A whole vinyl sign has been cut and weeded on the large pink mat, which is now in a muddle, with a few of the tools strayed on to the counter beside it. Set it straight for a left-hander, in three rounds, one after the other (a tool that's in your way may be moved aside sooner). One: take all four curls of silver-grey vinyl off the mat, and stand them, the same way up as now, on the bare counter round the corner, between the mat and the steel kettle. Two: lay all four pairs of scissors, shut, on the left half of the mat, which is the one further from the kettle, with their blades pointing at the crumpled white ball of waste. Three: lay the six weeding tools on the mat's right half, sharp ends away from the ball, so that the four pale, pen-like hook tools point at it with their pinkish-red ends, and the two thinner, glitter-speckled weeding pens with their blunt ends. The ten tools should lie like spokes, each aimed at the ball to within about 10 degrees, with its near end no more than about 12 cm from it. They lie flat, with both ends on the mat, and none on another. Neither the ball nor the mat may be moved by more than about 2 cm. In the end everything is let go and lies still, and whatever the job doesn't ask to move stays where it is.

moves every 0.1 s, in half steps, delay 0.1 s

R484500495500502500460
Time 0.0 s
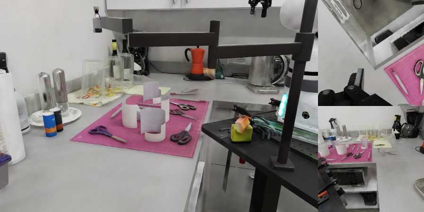C519 R609497534495600497422494438087e636416419

R469500491500506500460
R423518475499512498460
R381536462502518499466
R347572452502524499475
R333604446502528499485
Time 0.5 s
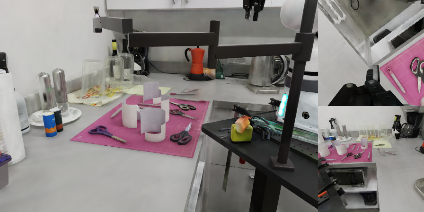C519 R595501530496600497418495443045e634415420

R331628442501530497495
R331640442499530498500
R332644444499532498500
R331646447499532498500
R330646449499532498500
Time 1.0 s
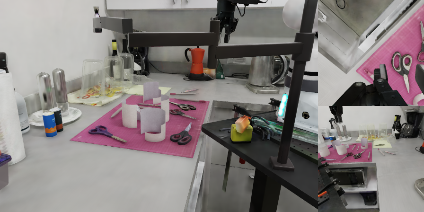C519 R563525519498600500409498458040e625413430

R328648449496532497500
R325650448495532498500
R320650450495532498500
R321646458495530498500
R323644462495528498500
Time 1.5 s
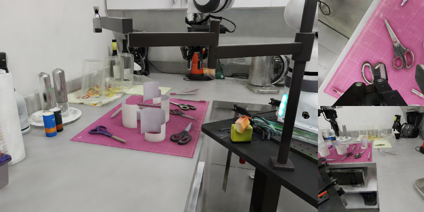C519 R533551507500600502403500475040e606412452

R357616472496524500500
R388592481496520500500
R432554498497512499500
R462526510500508500500
R480506514
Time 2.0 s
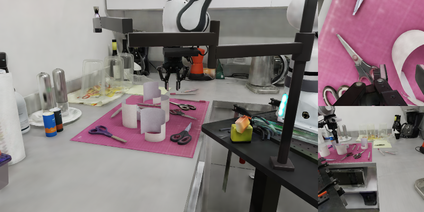C519 R514568502500600499401500485040e590420471

R488498512
R491496509
R493496508
R496498506
hold
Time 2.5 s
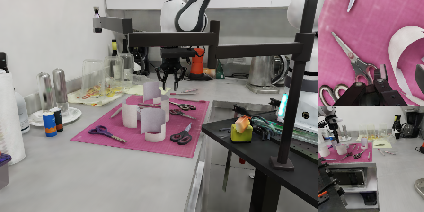C519 R513568503499600500401499486040e589421472

hold
hold
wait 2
R500508500499506498500
R500516500499514498500
R500538500499520498500
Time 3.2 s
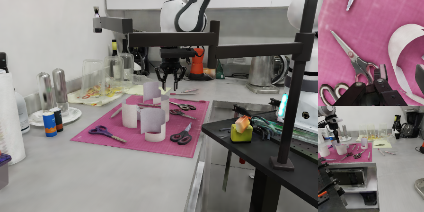C519 R513568504500600500401500489040e587422473

R498556501499522498500
R496570500498516501500
R494578501499510503500
R492566502
R492550502
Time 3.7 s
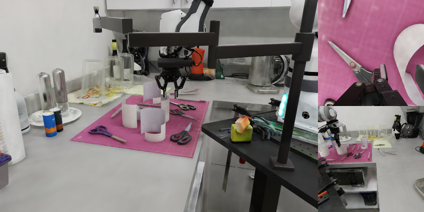C519 R514579504501600500400501499040e582426476

R491528500
R491512500
R492502502
R494496501
R494496501
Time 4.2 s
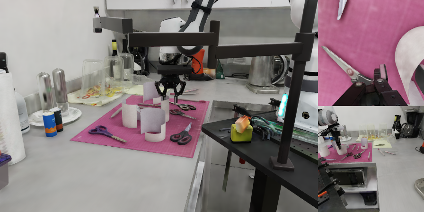C519 R513583504501600500400501499040e579429479

R496498500
hold
hold
hold
hold
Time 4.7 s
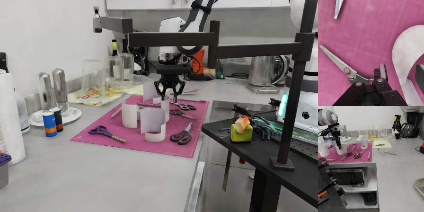C519 R512583504500600500400500499040e579429479

hold
hold
R504500498499500498460
R504500498499500498460
R504500498499500498463
R504500498499500498473
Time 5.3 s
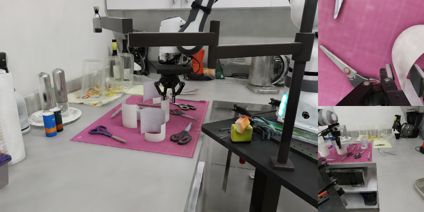C519 R512583504500600500400500499017e579429479

R504500498500500500483
R502500499500500500492
R503488501
R504476505
R520446532
R536416560
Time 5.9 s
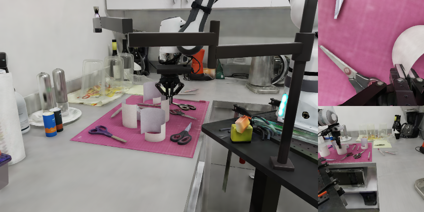C519 R512582505500600500400500500004e581428479

R564402598
R584398621
R600424631
R606450631
R608474625496496500496
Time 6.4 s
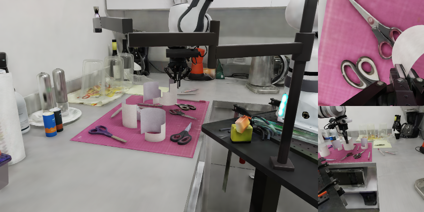C519 R526568529500600502400500501004e592423479

R607488623496496500496
R605492624496496500496
R602492626494496501496
R602494626494496501496
R605498627495496503496
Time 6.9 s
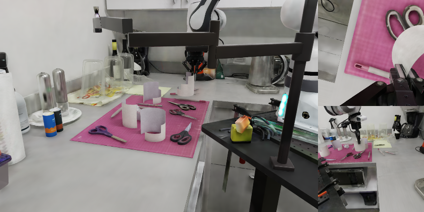C519 R550566553501600502400501501004e600423484

R608502625495496503496
R612504623495494503496
R616506619495494503496
R617506616495496503496
R622504612495496504496
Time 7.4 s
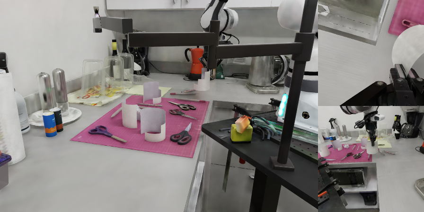C519 R574566575502600502400502501004e607426491

R624504608495496504496
R629508604494496505496
R632510600494496505496
R636526596495496504496
R638542595496496506496
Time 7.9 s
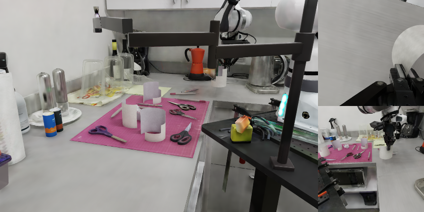C519 R602567593503600501400503501004e615432500

R636558587496496506496
R634568582496496506496
R604568567496496506496
R576566554496496506496
R535554541498496505496
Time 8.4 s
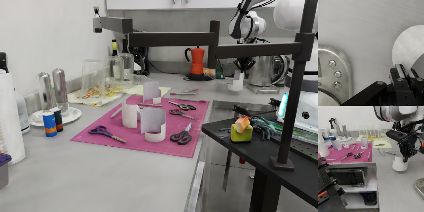C519 R628577604503600500400503501004e623441509

R510542529499496507496
R495528522499496507496
R494518519501496506496
R494508519501496506496
R493504517501496506496
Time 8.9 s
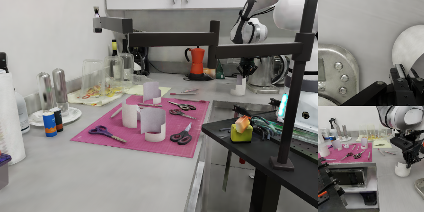C519 R630583606503600499400503501004e625447513

R495502516501496506496
R494502514501496506496
R494504514501496506496
R495504512
R497504508
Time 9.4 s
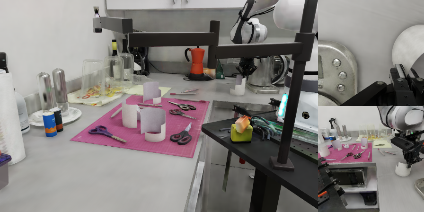C519 R629583607501600500400501499004e625447513

R497502504
hold
hold
hold
R503500496
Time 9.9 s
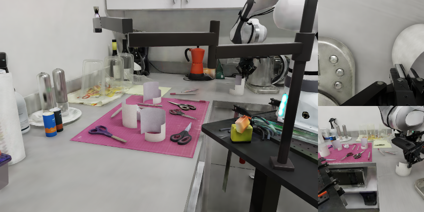C519 R629584608500600500400500499004e625448514

hold
hold
hold
hold
hold
R499498498500500500528
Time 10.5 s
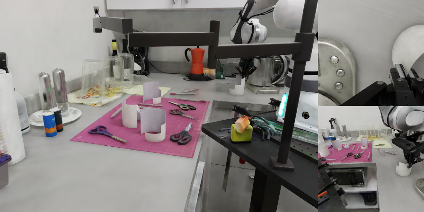C519 R629584608500600500400500499004e625448514

R499498498500500500528
R499486498500500500527
R500476500500500500517
R496444497500500500508
R494416496
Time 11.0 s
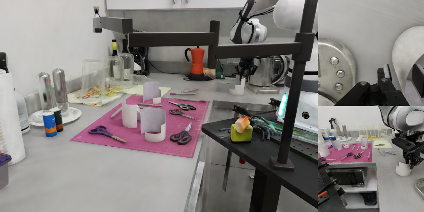C519 R629583608500600499400500499032e625447513

R466402476
R440402454
R402430419502498499508
R376456392501500497508
R359474375501500497506
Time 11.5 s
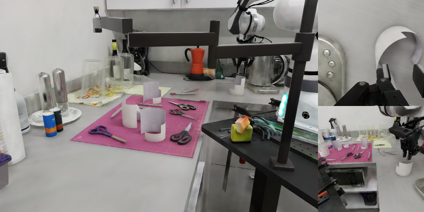C519 R618570602499600498400499496040e621438506

R357482372
R361484372505502497500
R367484374507502496500
R370482376507502496500
R371482378507502496500
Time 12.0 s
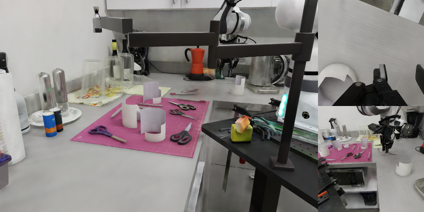C519 R588570581499600496400498493040e611429497

R370482381507502496500
R372482384509502496500
R373482386510500497500
R374484388510500497500
R375484390508500498500
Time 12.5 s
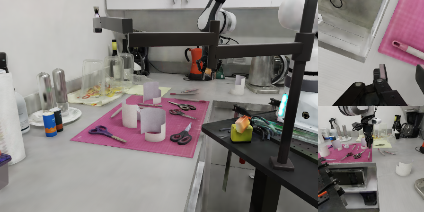C519 R559570559499600496400499491040e602425488

R374486393508500498500
R372486393508502498500
R371488396508502498500
R371488396508500498500
R370490399509500500500
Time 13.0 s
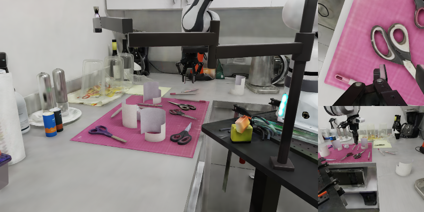C519 R532569538500600496401500489040e593424482

R368490402509500500500
R363492407509502500500
R359496409506502499500
R359502409
R358506409504500498500
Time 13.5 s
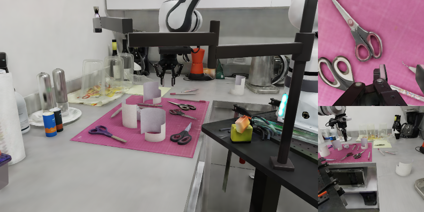C519 R506567516499600498401499487040e583425476

R354508411
R353508409
R351508410505500497500
R356510415
R358510420
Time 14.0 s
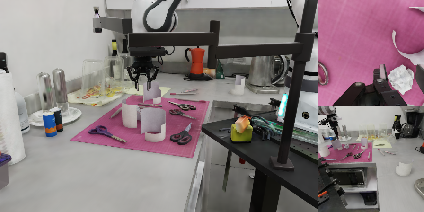C519 R479567496499600498401499484040e572432473

R387510442
R413510463505502497500
R447510488505502497500
R471508505506504499500
R486506512506504499500
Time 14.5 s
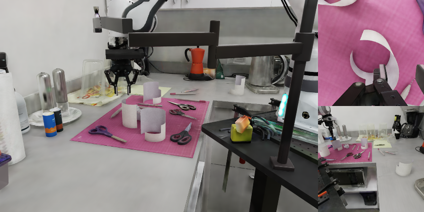C519 R464568486500600497401499483040e563438470

R492504511506504499500
R496502511506504499500
R496500511506504499500
R497500508506504499500
R498502505
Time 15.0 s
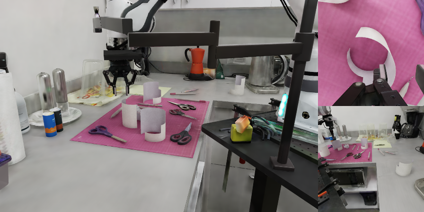C519 R463568487500600499401500484040e562439471

hold
hold
hold
hold
hold
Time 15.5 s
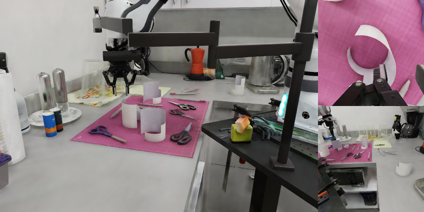C519 R463568488500600500401500485040e562440470

hold
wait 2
R502502499500490500500
R502504499500480500500
R501526497498466501500
R503546496498456501500
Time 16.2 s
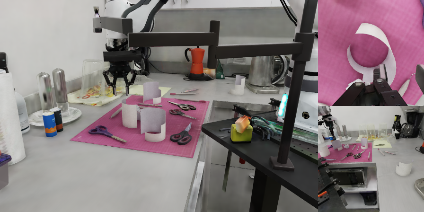C519 R464569488501600501402501479040e561441470

R500570496496462502500
R496584495496474502500
R492574497495484504500
R489558501495490504500
R488532503498492505500
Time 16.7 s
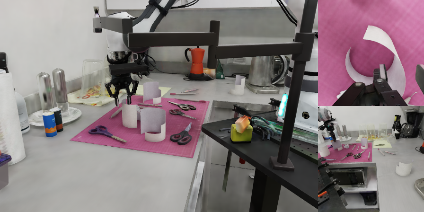C519 R465582487502600500406502466040e558445472

R489514505498492505500
R489502505498494505500
R490498503498494505500
R493498504498494505500
R495500503498494505500
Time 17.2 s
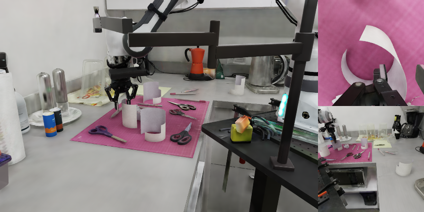C519 R464583487502600500407502464040e556448473

hold
hold
hold
R504500494
R503500492
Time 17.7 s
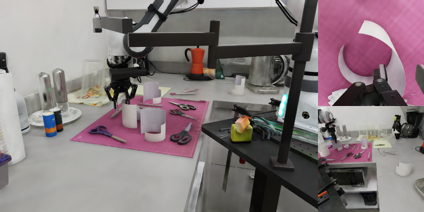C519 R463584488500600500407500462040e556448473

R503498492
R504498494
R503498496
R502496499
R502496499
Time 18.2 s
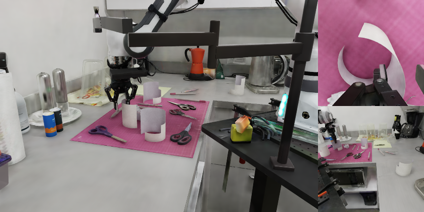C519 R464584488500600500407500462040e556448474

R502496499
R502496499
R502496499
R502496499499502498460
R502498499499502498460
R502498499499500498463
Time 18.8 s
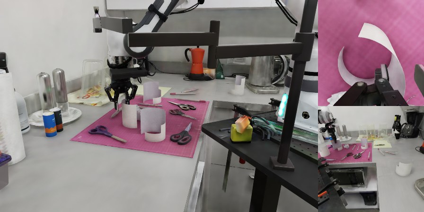C519 R464584488500600500407499463027e557448474

R502498499502500499473
R502498499502500499482
R502498499501500497492
R502488499
R502476499
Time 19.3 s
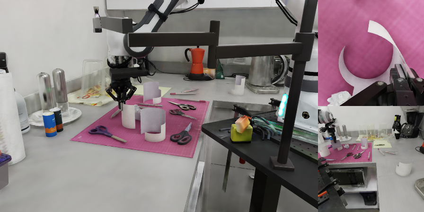C519 R464583488500600500407500463003e557447473

R502444499
R502416499
R505392502
R511378504
R536394527
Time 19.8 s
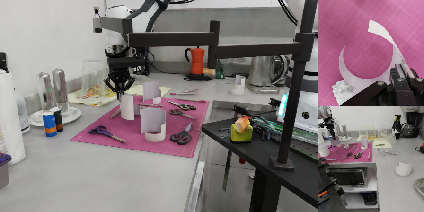C519 R462569488500600500407500463003e562441472

R560414549
R593452581
R615480604
R629496617
R629500622
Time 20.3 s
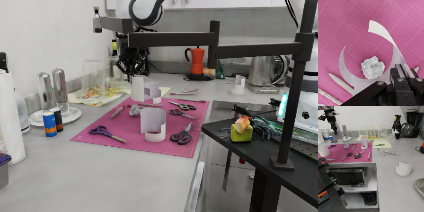C519 R477558502502600500407502463003e573431473

R627500623
R623498620
R621496619503498505497
R619496620503498505497
R619496620503496505497
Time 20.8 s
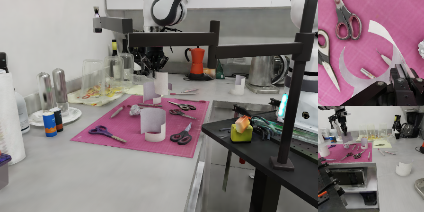C519 R502559527502600499407502464003e583426477

R617496621
R616496623
R614496624
R613496625
R611498626
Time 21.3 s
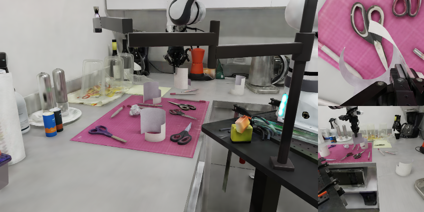C519 R527559550501600499407501463003e592424482

R609498627
R607498632
R605510638
R604526640
R604552643
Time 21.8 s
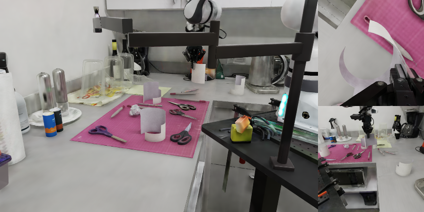C519 R551557572500600500407500463003e599426489

R604574645
R604590649
R604598654
R598598650
R591594645
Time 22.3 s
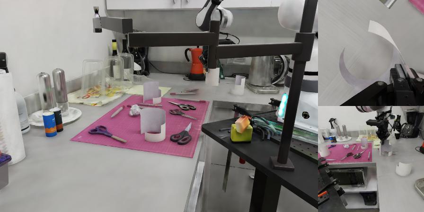C519 R575569595500600499407500463003e603436502

R563584616
R540576590
R514562560
R500550540
R494536529
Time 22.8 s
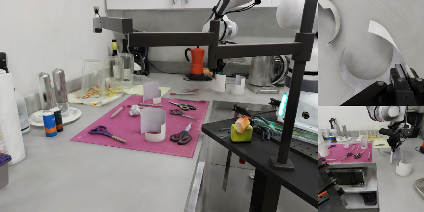C519 R584581607500600499407499463003e606447512

R495526527
R496520524
R495516522
R495516522
R497516521
